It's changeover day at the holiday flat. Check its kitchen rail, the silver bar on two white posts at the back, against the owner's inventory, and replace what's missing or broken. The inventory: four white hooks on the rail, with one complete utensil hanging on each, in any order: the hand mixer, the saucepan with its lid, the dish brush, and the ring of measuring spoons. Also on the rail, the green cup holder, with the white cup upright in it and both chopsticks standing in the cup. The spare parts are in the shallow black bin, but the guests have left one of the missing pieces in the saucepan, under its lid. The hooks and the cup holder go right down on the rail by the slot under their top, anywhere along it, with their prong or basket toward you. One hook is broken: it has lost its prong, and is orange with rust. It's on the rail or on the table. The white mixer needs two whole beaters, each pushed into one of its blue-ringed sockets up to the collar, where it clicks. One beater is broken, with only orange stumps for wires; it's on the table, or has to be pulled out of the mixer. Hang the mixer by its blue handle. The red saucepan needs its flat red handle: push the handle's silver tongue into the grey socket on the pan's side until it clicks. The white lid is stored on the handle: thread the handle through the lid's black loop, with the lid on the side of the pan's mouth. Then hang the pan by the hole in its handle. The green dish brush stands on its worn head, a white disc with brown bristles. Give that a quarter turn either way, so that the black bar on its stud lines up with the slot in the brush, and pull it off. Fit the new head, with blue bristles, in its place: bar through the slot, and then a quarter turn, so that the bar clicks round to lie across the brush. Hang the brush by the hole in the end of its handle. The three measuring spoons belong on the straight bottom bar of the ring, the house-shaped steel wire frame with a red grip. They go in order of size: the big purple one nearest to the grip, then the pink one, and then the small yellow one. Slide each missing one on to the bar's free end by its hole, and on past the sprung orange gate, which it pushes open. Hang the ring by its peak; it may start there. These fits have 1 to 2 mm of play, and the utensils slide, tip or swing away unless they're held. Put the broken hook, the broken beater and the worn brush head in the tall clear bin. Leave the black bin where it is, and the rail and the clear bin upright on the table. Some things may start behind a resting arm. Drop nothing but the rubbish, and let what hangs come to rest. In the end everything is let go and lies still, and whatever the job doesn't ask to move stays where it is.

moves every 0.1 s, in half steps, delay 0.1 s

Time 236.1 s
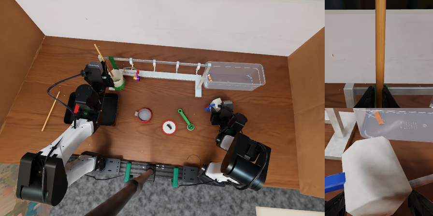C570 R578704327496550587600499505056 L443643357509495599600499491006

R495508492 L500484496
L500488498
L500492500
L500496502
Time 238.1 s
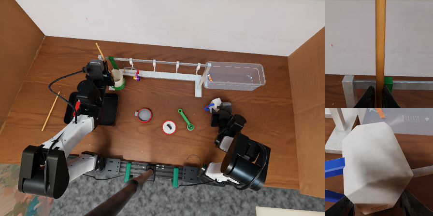C570 R577705326496551586600500505042 L442650361508505600600497492006

L492570527476500496495
L492564521478500498495
L492554517482500498495
L497556506482502498495
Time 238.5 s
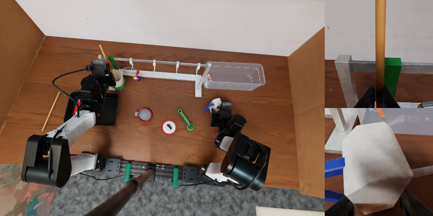C570 R577705326496551586600500505042 L441659364508515598600495493006

L502566498480504500495
L502554496484504499495
L500544496488502499495
L497538494490502499495
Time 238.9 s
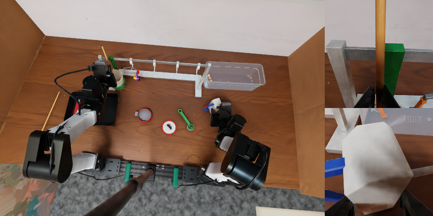C570 R577705326495551586600500506042 L442663365509519598600495492006

L497538494490500499495
L497536494490500501495
L495536494490500501495
L495532494492500501495
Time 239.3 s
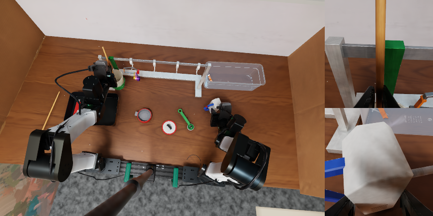C570 R576705326494550586600500506042 L442664365509521597599494492006

L497526492494500501495
L497516494
L498510496
L498510496
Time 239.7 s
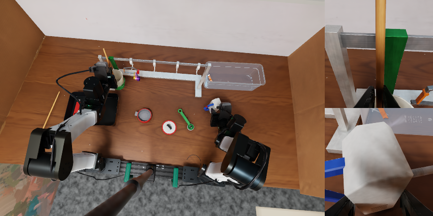C570 R576705326494550586600500506042 L442666364510522597599494492006

L498510496
L498510498
L500508498
L500508498
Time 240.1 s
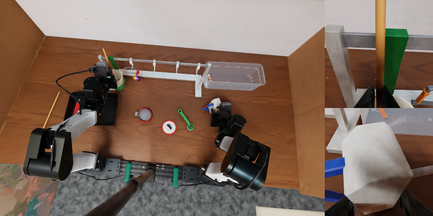C570 R576705326494551586600501506042 L441666364510522597599494492006

L500508498
L500508498
L500508498
L500508498
L500508498
L500508498
L500506498
L500506498
L500506498
L500506498
L500506498
L500506498
L500504498
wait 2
L500502500498500500514
L500502500498500500512
L500498502500500500508
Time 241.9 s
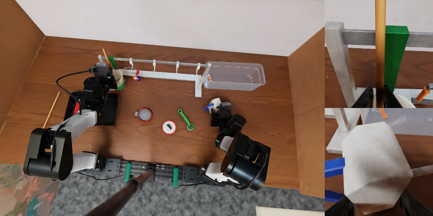C570 R576705326494551586600501506042 L441674362509531595600494492018

L503454516516500499500
L501446516516500499500
L503456514512500499500
L503458514512500499500
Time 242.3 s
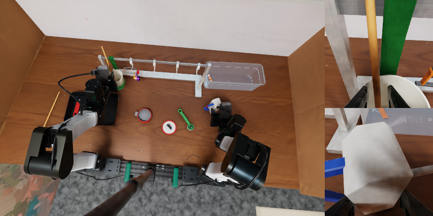C570 R576705326494551586600501506042 L441672363509528596600494492018

L503464510510500499500
L502476482506502499500
L500484456
L500490434
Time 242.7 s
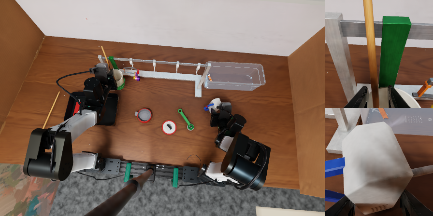C570 R576705326494551586600501506042 L441664362510521597599494492018

L498516418494502501500
L494518432492500501500
L493510448492500501500
L497516468492500501500
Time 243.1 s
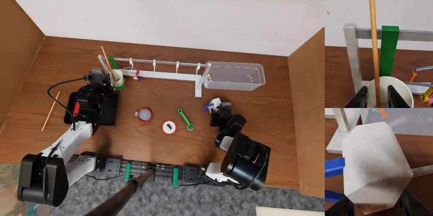C570 R576705326494551586600501506042 L440661352510521597599494492018

L498524480492500501500
L499536486490500501500
L499540488490500501500
L499538488492500501500
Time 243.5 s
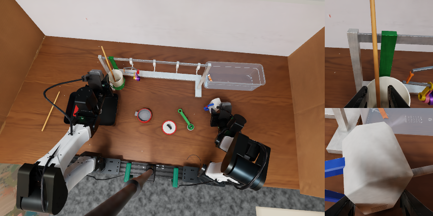C570 R576705326494551586600501506042 L440659351510520597599494491018

L499538488490500501500
L499526492494500501500
L500514496
L500510496
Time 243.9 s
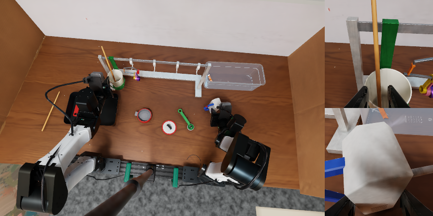C570 R576705326494551586600501506042 L440664350509524597599494492018

L502504500
hold
hold
hold
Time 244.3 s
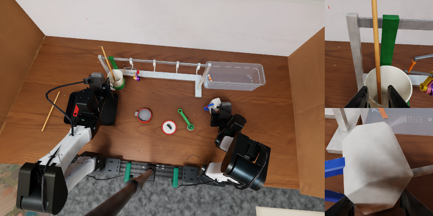C570 R576705326494551586600501506042 L440664350509524597599494492018

hold
R500500500500500498523
R500500500500500498523
R502500500500500498520
hold
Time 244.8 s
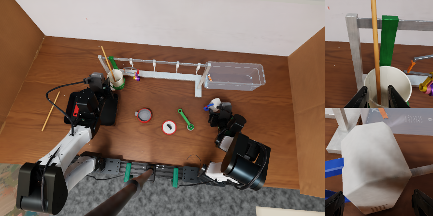C570 R576705326494551586600501506063 L440664350510523597599494492018

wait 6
R506486495506498497500
R511472489512496497500
R509476485520478502500
R501484484527460506500
R490490497529454505500
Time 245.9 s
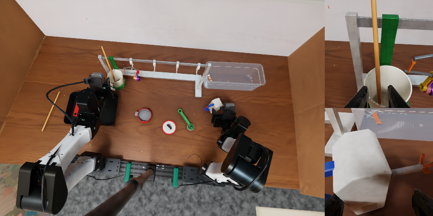C570 R581703325492545589600500509064 L440664350509524597599494492018

R483480514530454501500
R473478529524464498500
R467488531516474499500
R464506519504484504500
